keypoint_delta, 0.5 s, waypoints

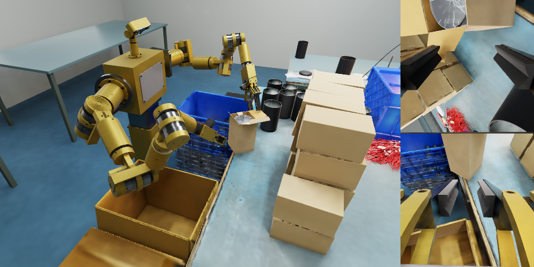R 78 564 779, 46 66 60, 79 1 -61, 29. L 263 572 1018, 15 75 -65, -16 66 73, 74. Camera 736, 0 56 83, 100 0 0

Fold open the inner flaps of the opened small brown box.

R500502499496499503503500498 L504504501498503503500497497
